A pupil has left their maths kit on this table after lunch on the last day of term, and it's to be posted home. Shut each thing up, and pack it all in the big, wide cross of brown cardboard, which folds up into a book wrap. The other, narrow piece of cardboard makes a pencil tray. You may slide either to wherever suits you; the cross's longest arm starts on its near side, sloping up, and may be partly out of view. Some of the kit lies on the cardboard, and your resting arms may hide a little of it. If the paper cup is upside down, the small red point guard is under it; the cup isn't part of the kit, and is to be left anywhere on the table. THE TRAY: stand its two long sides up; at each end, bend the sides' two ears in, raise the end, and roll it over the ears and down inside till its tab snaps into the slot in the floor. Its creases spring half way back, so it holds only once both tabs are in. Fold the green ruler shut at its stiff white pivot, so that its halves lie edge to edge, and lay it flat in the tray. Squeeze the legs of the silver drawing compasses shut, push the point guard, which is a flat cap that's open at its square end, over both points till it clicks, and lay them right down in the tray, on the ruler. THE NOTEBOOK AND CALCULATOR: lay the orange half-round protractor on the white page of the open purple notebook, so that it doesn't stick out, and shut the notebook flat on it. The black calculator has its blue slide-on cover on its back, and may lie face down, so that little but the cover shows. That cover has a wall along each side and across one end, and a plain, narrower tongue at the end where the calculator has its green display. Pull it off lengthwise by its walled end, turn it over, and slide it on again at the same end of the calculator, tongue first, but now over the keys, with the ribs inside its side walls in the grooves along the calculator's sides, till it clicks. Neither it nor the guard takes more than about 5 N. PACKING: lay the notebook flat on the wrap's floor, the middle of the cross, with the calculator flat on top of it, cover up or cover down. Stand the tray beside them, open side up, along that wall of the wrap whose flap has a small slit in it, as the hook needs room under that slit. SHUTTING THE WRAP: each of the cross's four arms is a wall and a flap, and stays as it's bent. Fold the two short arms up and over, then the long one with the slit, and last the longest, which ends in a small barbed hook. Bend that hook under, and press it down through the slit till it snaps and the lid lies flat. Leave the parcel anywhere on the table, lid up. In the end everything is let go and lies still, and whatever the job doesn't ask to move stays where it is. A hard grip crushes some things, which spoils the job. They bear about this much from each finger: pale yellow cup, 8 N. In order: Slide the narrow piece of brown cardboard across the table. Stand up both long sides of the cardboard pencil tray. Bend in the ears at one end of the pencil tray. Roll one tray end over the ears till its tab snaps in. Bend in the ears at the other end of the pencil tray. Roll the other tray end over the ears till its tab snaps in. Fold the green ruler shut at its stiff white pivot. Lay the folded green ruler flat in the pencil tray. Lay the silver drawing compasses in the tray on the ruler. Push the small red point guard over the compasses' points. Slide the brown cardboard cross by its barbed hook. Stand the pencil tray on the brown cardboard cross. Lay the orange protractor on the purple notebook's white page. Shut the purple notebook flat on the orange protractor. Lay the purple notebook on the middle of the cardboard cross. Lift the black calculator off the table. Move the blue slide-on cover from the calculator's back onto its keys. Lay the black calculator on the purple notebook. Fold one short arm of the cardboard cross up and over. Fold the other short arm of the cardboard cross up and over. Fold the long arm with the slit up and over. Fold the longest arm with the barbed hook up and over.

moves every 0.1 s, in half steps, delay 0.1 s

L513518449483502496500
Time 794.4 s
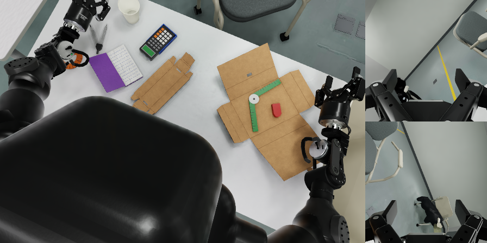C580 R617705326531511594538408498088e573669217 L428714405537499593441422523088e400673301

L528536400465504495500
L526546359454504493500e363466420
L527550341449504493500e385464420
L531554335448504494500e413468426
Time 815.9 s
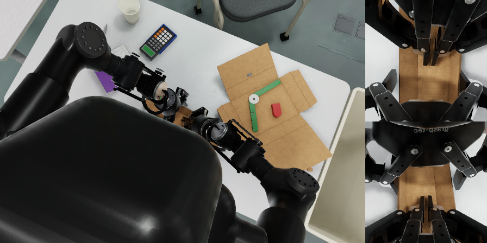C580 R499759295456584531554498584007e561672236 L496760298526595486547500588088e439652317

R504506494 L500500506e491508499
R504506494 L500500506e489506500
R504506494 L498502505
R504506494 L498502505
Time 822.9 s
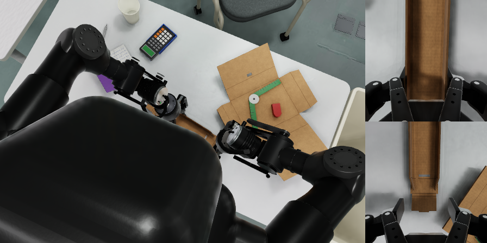C580 R528748274487599509551499586069e577646247 L496760293526595484551500586055e438655317

hold
hold
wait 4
R486516508
R470534517500502500500
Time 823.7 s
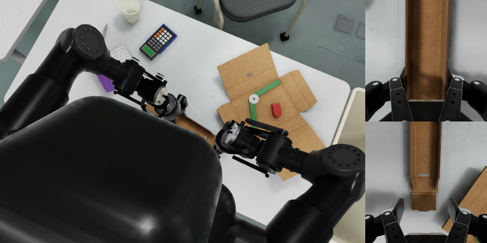C580 R527748275487599509551499586069e576646248 L496760293526595484551500586055e438655317

R474550511
R486558504e462520524
R499536498498500501483e474498526
R500504506502498499483
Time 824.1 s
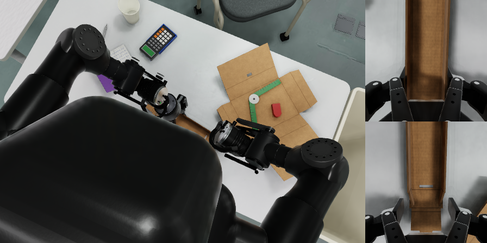C580 R523758275487599508552500585067e570650251 L496760293526595484551500586055e438655317

R500492506502500499474
R502492499500500500483
R503494503500500500478e493478520
R502496504500502500485e488476524
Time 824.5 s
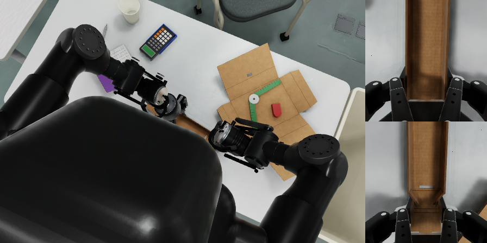C580 R523757275486599508552500585034e568649254 L496760293526595484551500586055e438655317

R499496509502498499480
R498496505503498501486
R497498503501500502492
Re495492509
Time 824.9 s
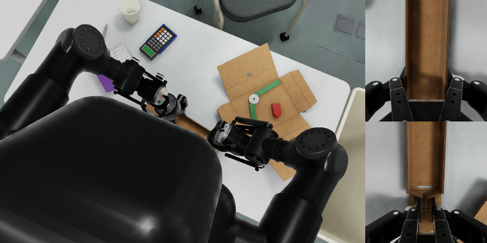C580 R523757276487599508551500586015e567646256 L496760293526595484551500586055e438655317

R504488500500500500515e500480511
R508474499502498499515
R518462490
R527456487500502500496
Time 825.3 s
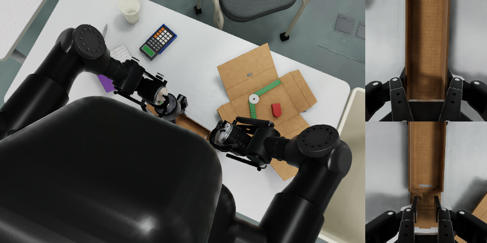C580 R524752275486599509551500586029e569641257 L496760293526595484551500586055e438655317

R527474491510474504492e515452505
R521494493520444507493e507460506
R521500489526432504493
R521500487526434506500
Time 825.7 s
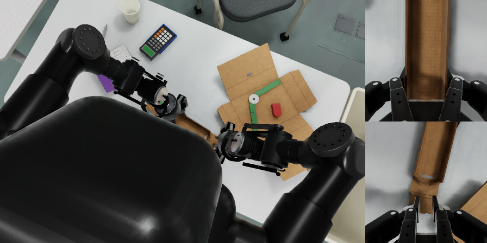C580 R528749274478596516519488597020e572635257 L496760293526595484551500586055e438655317

R524502484528436504494
R523502488531436502500
R522502486532438500494
R523502488534440499500
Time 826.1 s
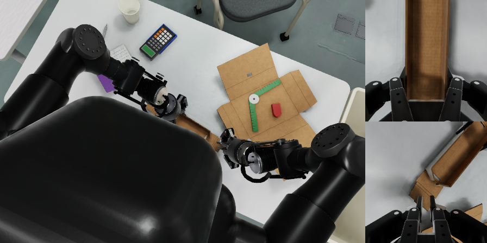C580 R531749272467591524477468592014e573633256 L496760293526595484551500586055e438655317

R522504486536440498500e513512484
R524506484537442495500e516518480
R526506485541446494500
R524504486543444493500
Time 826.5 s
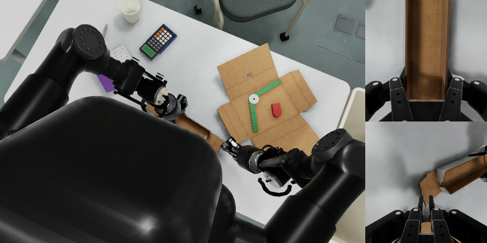C580 R534749271456584532440446558011e575636253 L496760293526595484551500586055e438655317

R518520486523470497500
R511536491504494500500e518538464
R504540494499500503500e519542457
R516540496501504502500
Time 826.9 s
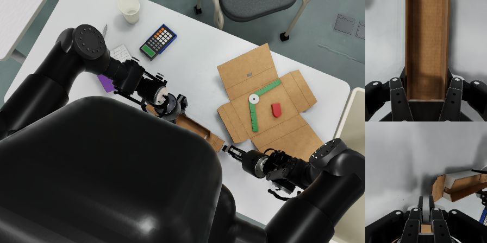C580 R536753269450579535430439536011e576642250 L496760293526595484551500586055e438655317

R492526506
R464512517
R462496522499500503511e499502498
R472486516499500503511e508494494
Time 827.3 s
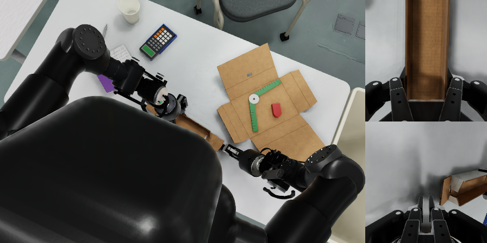C580 R531757272449578536430438535014e576647247 L496760293526595484551500586055e438655317

R493490505498504501507
hold
hold
R504500500
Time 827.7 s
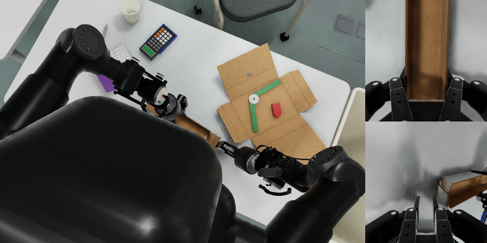C580 R530756273449578537431438537021e577647246 L496760293526595484551500586055e438655317

R504500500
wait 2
R493500505501500502506
R486498508502498504506
R479496511503498503509
